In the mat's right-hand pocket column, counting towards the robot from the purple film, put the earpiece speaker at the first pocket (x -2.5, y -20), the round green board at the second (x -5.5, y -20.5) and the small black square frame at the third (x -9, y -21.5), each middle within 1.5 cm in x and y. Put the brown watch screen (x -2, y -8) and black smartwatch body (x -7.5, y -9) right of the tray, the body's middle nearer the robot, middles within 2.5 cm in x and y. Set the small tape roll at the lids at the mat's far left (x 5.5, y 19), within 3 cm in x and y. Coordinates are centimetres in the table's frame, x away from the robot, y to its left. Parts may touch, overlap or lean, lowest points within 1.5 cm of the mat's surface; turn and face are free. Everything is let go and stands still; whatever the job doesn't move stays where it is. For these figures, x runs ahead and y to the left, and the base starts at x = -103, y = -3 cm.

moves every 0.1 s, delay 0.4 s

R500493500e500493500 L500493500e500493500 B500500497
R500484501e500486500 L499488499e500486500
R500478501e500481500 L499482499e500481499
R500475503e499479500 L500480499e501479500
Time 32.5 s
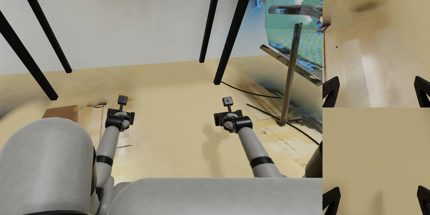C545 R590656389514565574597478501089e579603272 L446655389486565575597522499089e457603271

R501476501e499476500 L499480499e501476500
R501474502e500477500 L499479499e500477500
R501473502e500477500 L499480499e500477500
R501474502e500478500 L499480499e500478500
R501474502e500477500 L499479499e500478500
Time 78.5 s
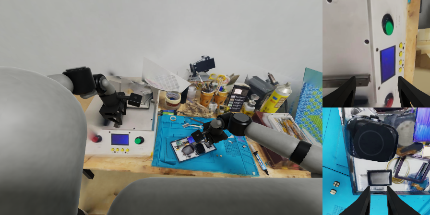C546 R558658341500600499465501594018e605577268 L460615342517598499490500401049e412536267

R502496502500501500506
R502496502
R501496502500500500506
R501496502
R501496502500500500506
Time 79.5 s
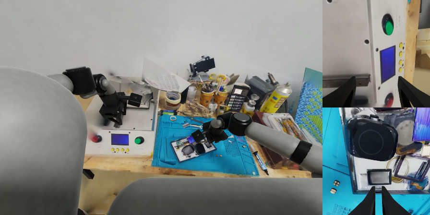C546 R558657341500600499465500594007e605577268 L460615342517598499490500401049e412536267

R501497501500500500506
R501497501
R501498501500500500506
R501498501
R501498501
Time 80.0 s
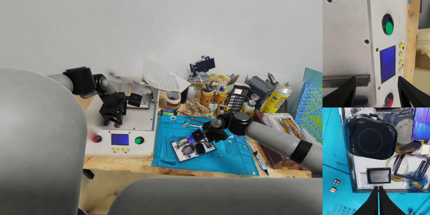C546 R558657341500600499465501594001e605577269 L460615342517598499490500401049e412536267

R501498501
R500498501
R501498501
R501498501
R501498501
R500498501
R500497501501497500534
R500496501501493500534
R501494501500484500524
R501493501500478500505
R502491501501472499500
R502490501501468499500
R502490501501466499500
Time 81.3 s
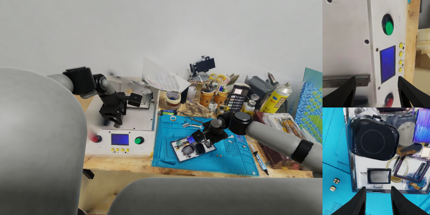C546 R558656341499600499458500591030e605576269 L460615342517598499490500401049e412536267

R503491501501466499500
R501491500500466500500
R499491501500466500500
R496490502501465500500
R496490501501465500500
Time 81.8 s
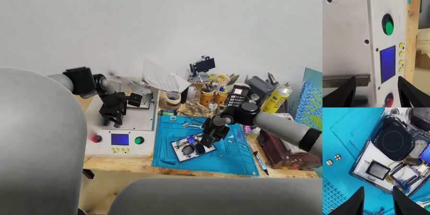C546 R558652341500600500418500557033e607570273 L460615342517598499490500401049e412536267

R496490500500467500500
R497490501500468500500
R497494503501474501500
R497498503501480501500
R497511500500488501500e491507504
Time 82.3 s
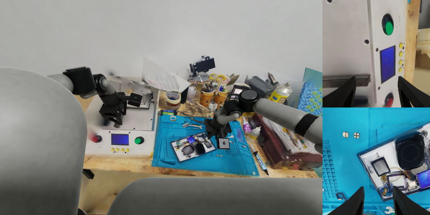C546 R558648341500600499400500499033e604566279 L460615342517598499490500401049e412536267

R496522495498493501500e492508503
R497522496
R497516499
R497514499
R498513498e498495504
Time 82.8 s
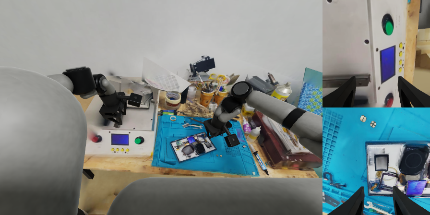C546 R558648342500600501407500464033e599569283 L460615342517598499490500401049e412536267

R499508498e500491504
hold
R503496506
R502498503
R501499501
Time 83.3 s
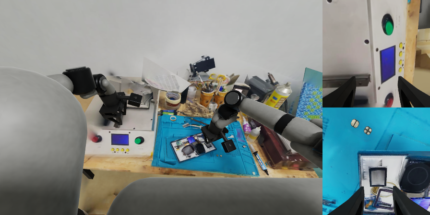C546 R557657340499600499407498462033e597572284 L460615342517598499490500401049e412536267

hold
hold
R501499501
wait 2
R501505501501501499500
R502511502
R503517500
R498519497
R496515497e494499504
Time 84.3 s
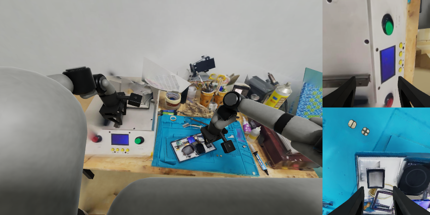C546 R557657341499600499407499462033e596571284 L460615342517598499490500401049e412536267

R496510498e496495505
R497506500
R497506499
R497506499
R497506499
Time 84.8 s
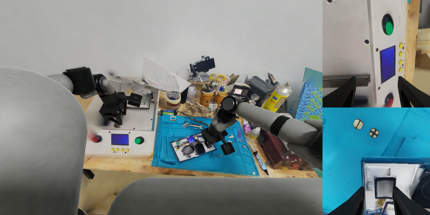C546 R559662342501600500407501463033e595572285 L460615342517598499490500401049e412536267

R497506499
R497506499
R497506499
R497506499
R497506499
R497506499
R497506499
R497506499
R497506499
R496503498
R496500498
R496497498
R496495497
R497497497
R501500497
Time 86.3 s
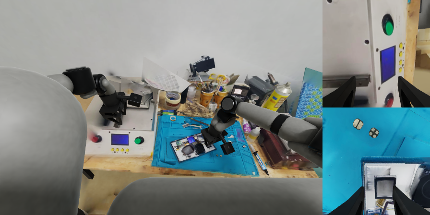C546 R559662342501600500407501463033e595571286 L460615342517598499490500401049e412536267

R501501497
R501501497
R501501497
R501501497
R500501497
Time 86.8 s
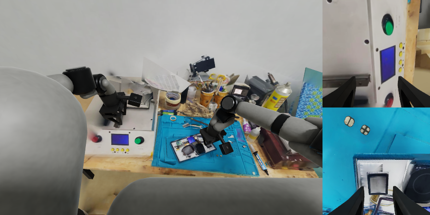C546 R557661342500600501407500464033e595570286 L460615342517598499490500401049e412536267

R500501497
R500500498
R500500498
R500501498
R500501498
R499500497
R499501496
R500502495
R500503495
R499504496
R499506497
R499508496
R499508496e498498502
R497508495e497498503
R498505497
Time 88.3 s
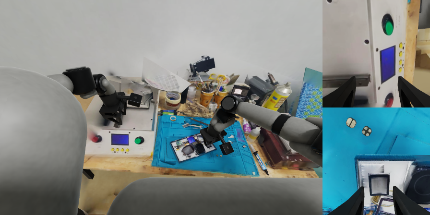C546 R557661342500600501407501463033e595570285 L460615342517598499490500401049e412536267

R498502498
R498502498
R498502498
R498502498
R498502499
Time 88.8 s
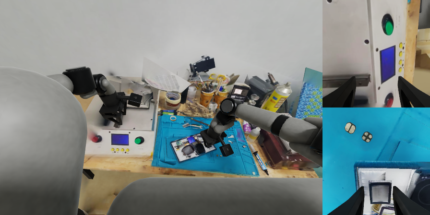C546 R558664341500600500407501463033e595570286 L460615342517598499490500401049e412536267

R498502499
R499501499
R498501499
R498501499
R498501499
R498501499
R498501499
R498502499
R497503499
R497503499
R498503499
R498502499
R498503499
R498503499
R498503499
R498502499
R498503499
R497503499
R498502499
R498503499
R498503499
R498503499
R498502499500500500495
R498503499500500500495
R497503499500500501492
R497503498500500501492
R497503497499500501492
R496503496499501501492
R496503496499500501495
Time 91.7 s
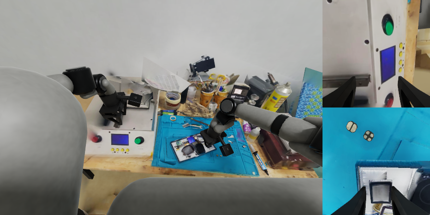C546 R558664341501600501407501463028e595570286 L460615342517598499490500401049e412536267

R496502497499500501495
R497503496499500501506
R496503496
R496503496
R496503496
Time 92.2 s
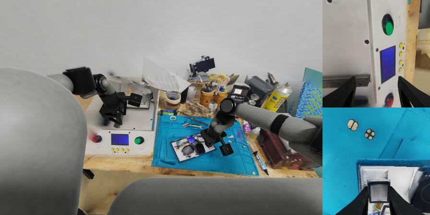C546 R558664342501600501407501463023e595570286 L460615342517598499490500401049e412536267

R497503496
R496503496
R496502496
R497503496
R497503497
R497503496
R497502496
R497502496
R497503496
R497499497
R497495496
R497489496
R500483498
R504483499
R503483499
R502491498
R502497497
R502500497
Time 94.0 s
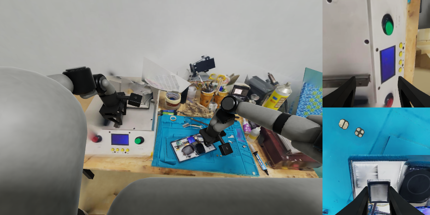C546 R556660341498600501407499464023e596568286 L460615342517598499490500401049e412536267

R502500496
R502500497
R502500497
R502500497
R502500497
R502500497
R502500497
R501500497
R501500498
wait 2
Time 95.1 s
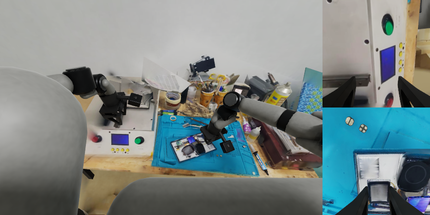C546 R556657341499600501407499464023e597566286 L460615342517598499490500401049e412536267

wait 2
R506499496500502499500
R511499494500503499500
R524499490500507500500
R534498487500511501500
R543499481500513500500
R547500480500514499500
R546499481500514499500
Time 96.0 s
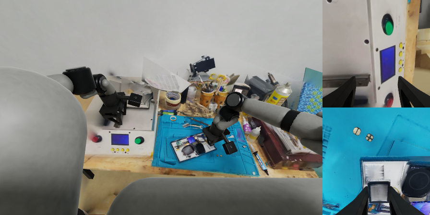C546 R560656339500600500406500466023e600565284 L460615342517598499490500401049e412536267

R546498481500514500500
R544498480500513501500
R544498480500513501500
R539505483500512500500
R533511487500511500500
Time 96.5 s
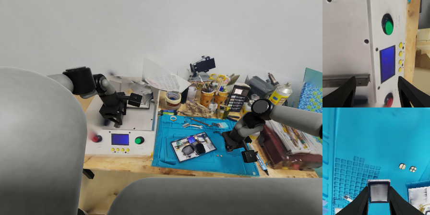C546 R580656330501600500401501486023e611557274 L460615342517598499490500401049e412536267

R518518493500507501500
R508522497501504501500
R502517501
R495512503
R497505504
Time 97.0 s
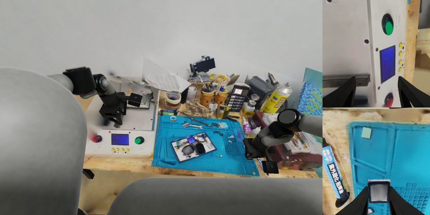C546 R598658321500600499400500505023e616551266 L460615342517598499490500401049e412536267

R499501505
R499499504
R499499505
R499499505
R499499504
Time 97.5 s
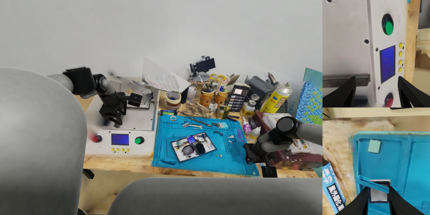C546 R600665320500600499400500507023e616555266 L460615342517598499490500401049e412536267

R499499504
R499499504
R499499504
R499499504
R499499503
R499500501
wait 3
R499500501500500500514
